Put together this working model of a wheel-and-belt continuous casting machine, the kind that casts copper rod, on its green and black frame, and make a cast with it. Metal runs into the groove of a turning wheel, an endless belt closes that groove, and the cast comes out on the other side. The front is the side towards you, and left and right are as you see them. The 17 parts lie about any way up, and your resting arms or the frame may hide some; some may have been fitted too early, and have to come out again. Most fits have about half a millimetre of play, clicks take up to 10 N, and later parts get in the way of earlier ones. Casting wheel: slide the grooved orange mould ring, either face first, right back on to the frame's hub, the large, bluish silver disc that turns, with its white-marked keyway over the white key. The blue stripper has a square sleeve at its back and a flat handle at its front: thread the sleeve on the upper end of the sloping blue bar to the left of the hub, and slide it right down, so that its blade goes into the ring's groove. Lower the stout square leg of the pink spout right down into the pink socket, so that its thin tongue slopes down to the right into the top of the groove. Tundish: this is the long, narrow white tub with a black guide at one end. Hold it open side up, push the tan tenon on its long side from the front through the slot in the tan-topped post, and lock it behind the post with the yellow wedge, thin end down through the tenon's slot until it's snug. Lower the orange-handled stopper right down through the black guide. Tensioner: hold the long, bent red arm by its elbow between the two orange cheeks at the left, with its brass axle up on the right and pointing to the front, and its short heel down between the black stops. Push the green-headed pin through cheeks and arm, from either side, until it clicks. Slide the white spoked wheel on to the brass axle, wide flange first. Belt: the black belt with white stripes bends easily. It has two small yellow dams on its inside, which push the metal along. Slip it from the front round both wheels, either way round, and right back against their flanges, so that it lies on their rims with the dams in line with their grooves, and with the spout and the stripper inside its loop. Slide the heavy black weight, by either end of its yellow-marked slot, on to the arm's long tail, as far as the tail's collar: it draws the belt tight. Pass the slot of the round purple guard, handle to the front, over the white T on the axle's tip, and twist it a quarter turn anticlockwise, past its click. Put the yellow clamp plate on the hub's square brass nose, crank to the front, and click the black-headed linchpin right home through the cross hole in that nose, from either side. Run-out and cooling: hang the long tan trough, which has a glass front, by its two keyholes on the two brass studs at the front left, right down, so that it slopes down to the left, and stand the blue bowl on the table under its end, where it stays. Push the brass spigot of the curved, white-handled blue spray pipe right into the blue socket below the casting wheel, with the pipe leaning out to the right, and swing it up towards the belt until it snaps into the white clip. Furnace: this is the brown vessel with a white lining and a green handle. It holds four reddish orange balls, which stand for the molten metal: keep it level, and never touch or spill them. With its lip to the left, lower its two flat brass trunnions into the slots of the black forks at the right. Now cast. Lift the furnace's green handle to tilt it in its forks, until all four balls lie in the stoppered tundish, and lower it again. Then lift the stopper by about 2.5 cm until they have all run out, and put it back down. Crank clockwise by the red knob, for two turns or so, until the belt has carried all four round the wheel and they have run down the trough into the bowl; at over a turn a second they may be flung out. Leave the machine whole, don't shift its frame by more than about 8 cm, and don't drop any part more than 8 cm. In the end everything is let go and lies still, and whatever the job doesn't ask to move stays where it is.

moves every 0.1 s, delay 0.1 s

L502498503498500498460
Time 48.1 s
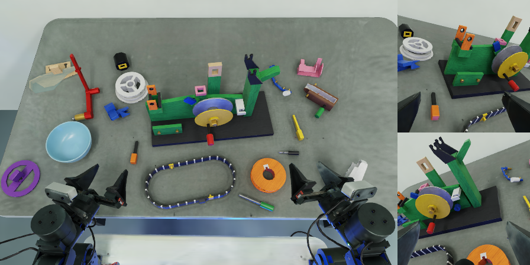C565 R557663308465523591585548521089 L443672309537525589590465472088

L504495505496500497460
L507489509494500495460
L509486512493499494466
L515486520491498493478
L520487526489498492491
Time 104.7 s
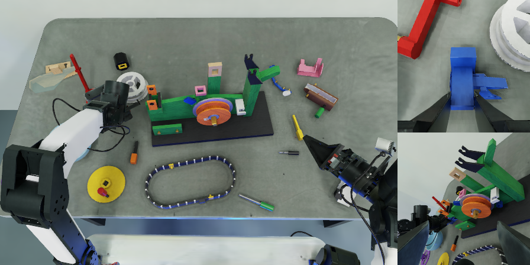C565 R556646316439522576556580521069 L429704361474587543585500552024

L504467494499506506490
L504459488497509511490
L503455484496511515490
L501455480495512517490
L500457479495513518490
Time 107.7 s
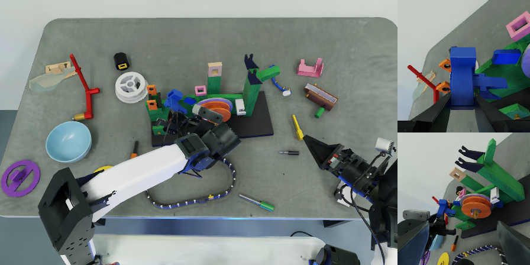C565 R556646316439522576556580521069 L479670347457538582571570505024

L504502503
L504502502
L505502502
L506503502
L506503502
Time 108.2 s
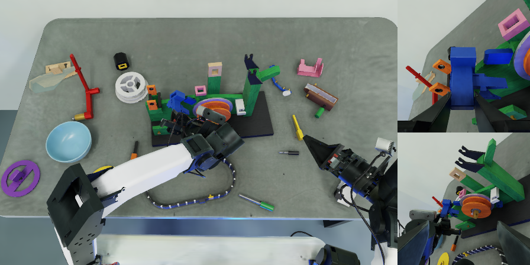C565 R556646316439522576556580521069 L481672348457537582570571505024

L504501501
L503499501
L502498500
L501498500
L501498500
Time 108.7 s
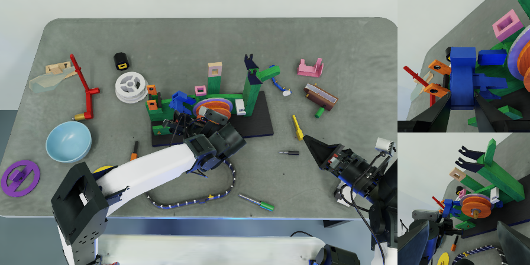C565 R556646316439522576556580521069 L482673348457537582571571505024

L501498501
L501498500
L501498500
L501498500
L501498500
L501498500
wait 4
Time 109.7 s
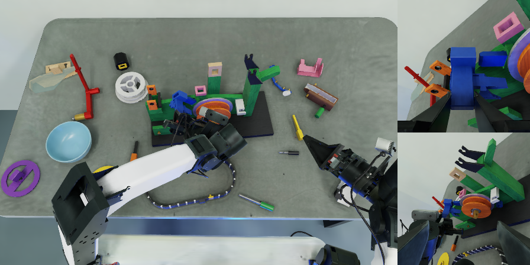C565 R556646316439522576556580521069 L482673348457536583571570506024

L500501500500499500490
L501502501
L502503500
L502503500500499500490
L501501500
hold
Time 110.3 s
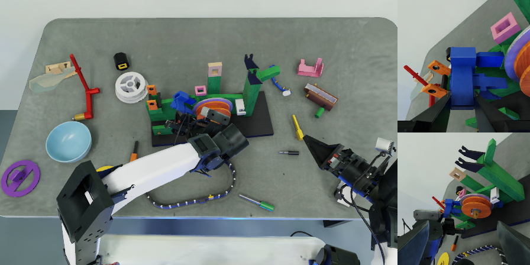C565 R556646316439522576556580521069 L483674348455536582571570507024

hold
hold
hold
L502502500
L504504500
L505506500
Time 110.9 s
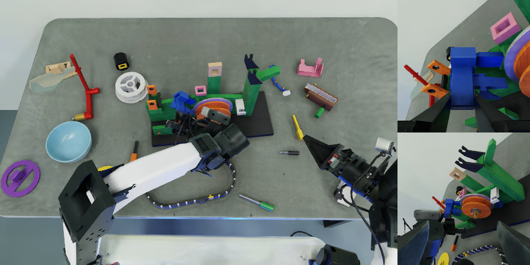C565 R556646316439522576556580521069 L484674348455536582571570508024

L506506500
L505506500
L505508501
L505508501
L505508500
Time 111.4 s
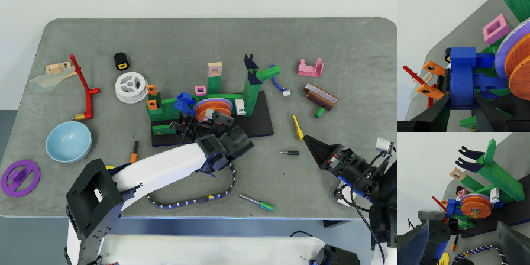C565 R556646316439522576556580521069 L486676348455535582570571509024

L506508500
L506508501
L505508501
L505507500
L505508500
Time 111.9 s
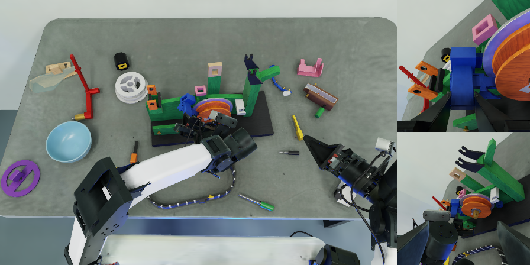C565 R556646316439522576556580521069 L488678349455535582570571509024

L505508500
L503505500
L503505500
L503505500
L503505500
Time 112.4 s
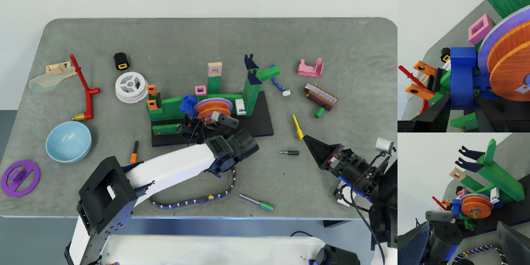C565 R556646316439522576556580521069 L489679349454534582570571509024

L503505500
L503505500
L503505500
L503504500
L502503500497500498490
L502503499496499497490
L502502499496499497490
L502502499496498497490
L502502499498499497490
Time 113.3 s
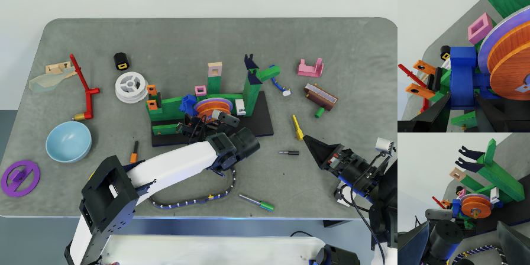C565 R556646316439522576556580521069 L489679349453537580569572508024

L502502499
L502502499
L502502499
L502502499
L502502499
L502502499
L502502499
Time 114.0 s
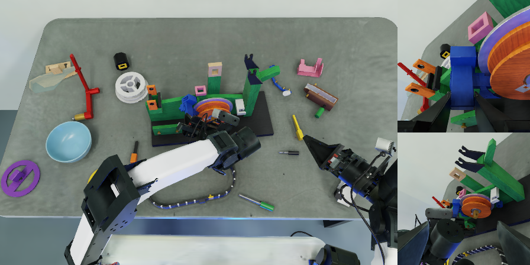C565 R556646316439522576556580521069 L489679349453537580570571508024

L503503499
L503504500501501500490
L503504500
L503503500
L503503499
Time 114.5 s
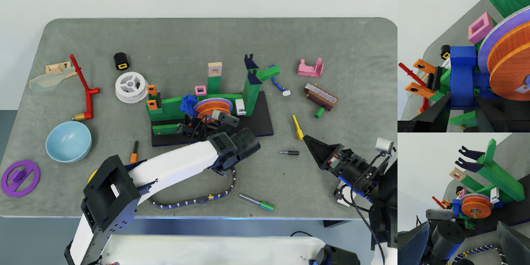C565 R556646316439522576556580521069 L489679349453536581570571510024

L503503499
L503503500
L503503499
L503503499
L503503500
L503503500
L504503499
L504503499
L504503499
L504503500
L504503499
L504503499
L504503499
L504503499
L504503499
L503503499498500499490
L503502499497499499490
L502501499496499499490
L502501499496499499490
L502502499497499499490
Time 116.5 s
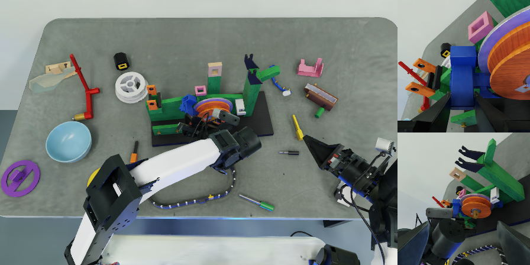C565 R556646316439522576556580521069 L489679349451538579569571508024

L502502499
L502502499
L502502499
L502502499
L502502499
L502502500
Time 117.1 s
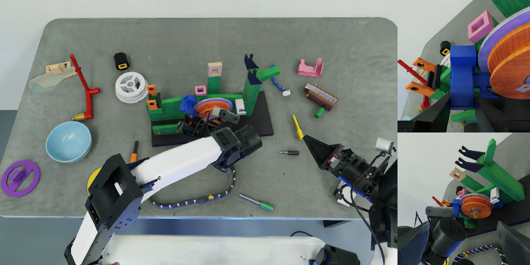C565 R556646316439522576556580521069 L489679349451539578570571508024

L502502500
L503503500501501500490
L504505500
L504504500
L504504500
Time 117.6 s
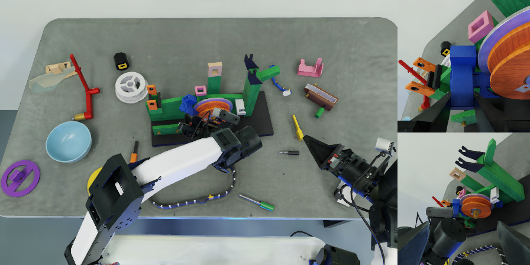C565 R556646316439522576556580521069 L489679349451538578569572509024

L503504500
L504504500
L504504500
L504504500
L503503500
L503504500
L504504500
L504504500
L504504500
L504504500
L504504500
L504504500
L504504500
L504504500
L504504500
L504504500
L502502500500501500490
L500501499500501501490
L499500499500501502490
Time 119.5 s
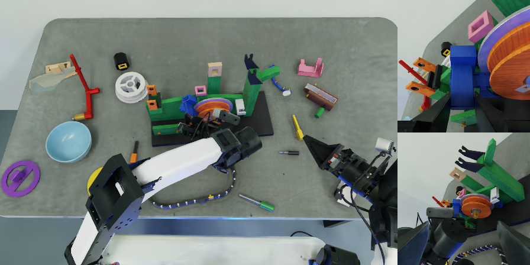C565 R556646316439522576556580521069 L489679349451537579569572510024

L498499499499501503490
L498499499499501503490
L498500499
L498500499
L498500499
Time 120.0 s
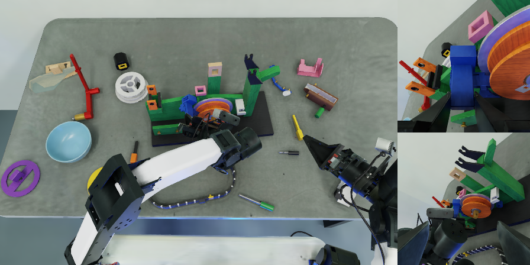C565 R556646316439522576556580521069 L489679349451537579569572510024

L498500499
L498500499
L498500499
L498500499
L498500499
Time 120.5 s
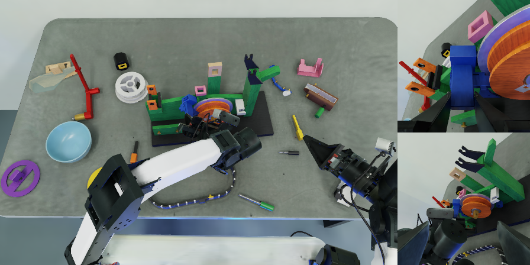C565 R556646316439522576556580521069 L489679349451536579569572509024

L500501500499500500490
L501503500
L501503500
L501502500
L501502500
L501502500
L501502500
L501502500
L501502500
hold
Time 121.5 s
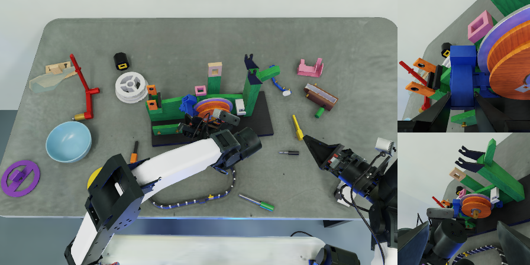C565 R556646316439522576556580521069 L489679349451537579569572509024

L502503499499500498490
L503504499
L504505499498500497490
L505506498498501496490
L504506498498501496490
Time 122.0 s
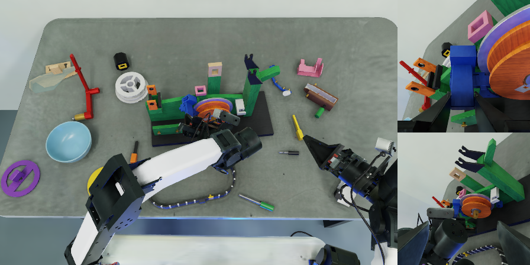C565 R556646316439522576556580521069 L489679349451537579569572510024

L504506499498501496490
L505506498498501496490
L505506498498501496490
L505506498498500496490
L505505498498500496490
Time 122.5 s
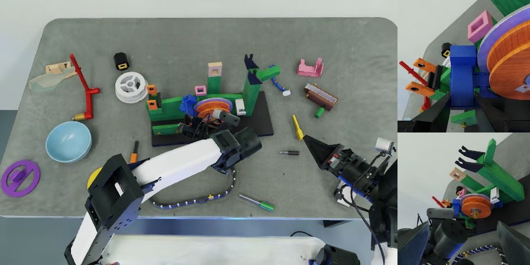C565 R556646316439522576556580521069 L489679349451536579569572509024

L504506498498501497490
L504506498498501497490
L504506499498501496490
L504505498498501496490
L505506498498500496490
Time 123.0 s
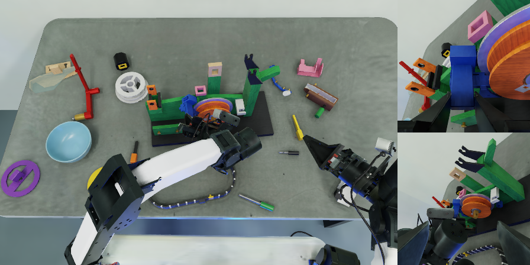C565 R556646316439522576556580521069 L489679349451536579569572509024

L505506498498500497490
L504505498498500497490
L504505498498501497490
L504505498498501497490
L502504499499500498490
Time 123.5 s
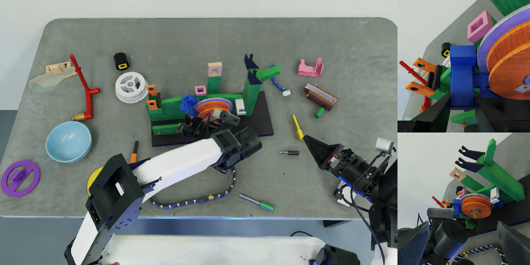C565 R556646316439522576556580521069 L489679349451537579569572510024

L500502499499500500490
L500502499499500500515
L500502499500500500515
L501502499500500499513
L497495502
L496494503503499500500
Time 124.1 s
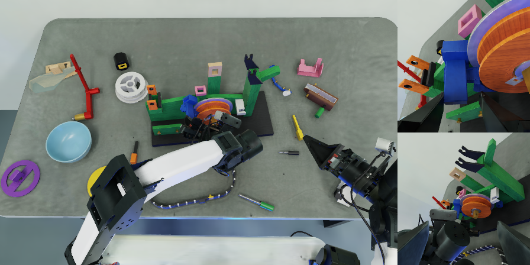C565 R556646316439522576556580521069 L490681347452539578569572506038

L496494503503499500500
L497494503503499500500
L497494503503498499500
L497494503503498499500
L496494503503498499500
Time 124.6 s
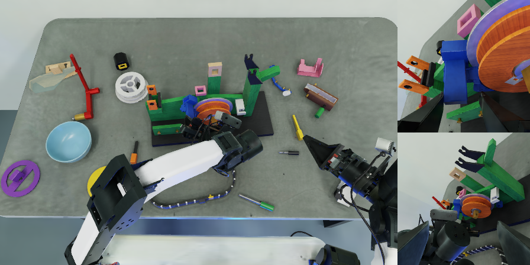C565 R556646316439522576556580521069 L490681347452539578568573506038

L496494503504499499500
L496494503504499499500
L497494503503498499500
L497493503503498499500
L497493503503498499500
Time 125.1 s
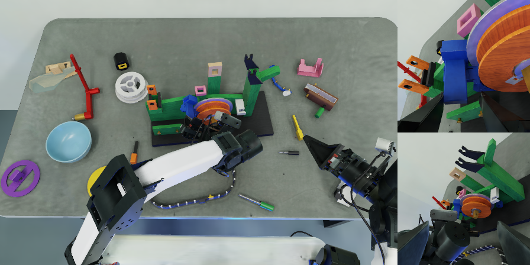C565 R556646316439522576556580521069 L490681347452540578568573505038

L496494503504498499500
L496494503504498499500
L497494504504499499500
L496494503504499500500
L496494503503499499500
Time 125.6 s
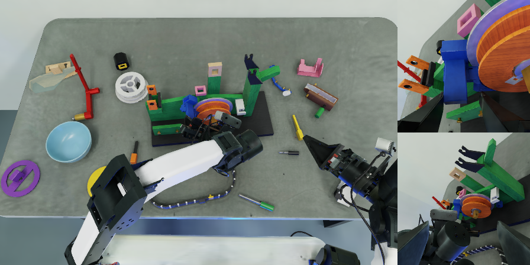C565 R556646316439522576556580521069 L490681347452539578568573506038

L497494503503498499500
L497494503503498499500
L497493503503498499500
L496494503503498499500
L496494503504498499500
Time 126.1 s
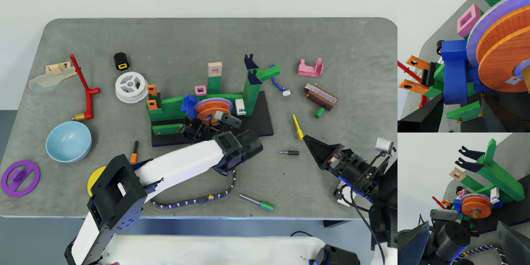C565 R556646316439522576556580521069 L490681347452540578568573505038

L497494503504499499500
L497494503504499499500
L497494503503499499500
L497493503503498499500
L497493503503498499500
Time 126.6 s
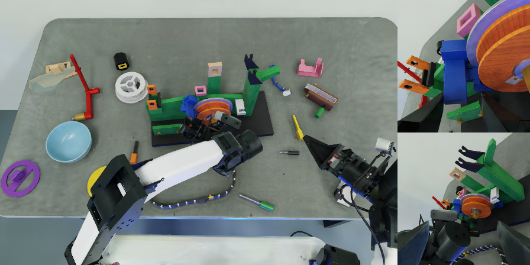C565 R556646316439522576556580521069 L490681347452539578568573505038

L497494503503498499500
L496494503504499499500
L496494503504499499500
L497494503503498499500
L497493503503498499500
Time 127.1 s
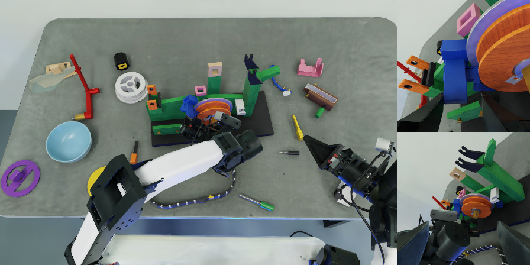C565 R556646316439522576556580521069 L490681347452539578568573505038

L497493503504498499500
L496494503504499499500
L496494503504499499500
L497494503503499499500
L497493503503498499500
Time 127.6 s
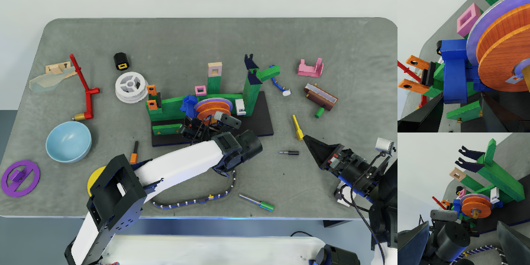C565 R556646316439522576556580521069 L490682347452539578568573505038

L497493503503498499500
L497493503504498499500
L496494503504498500500
L496494504504498500500
L497493504504499500500
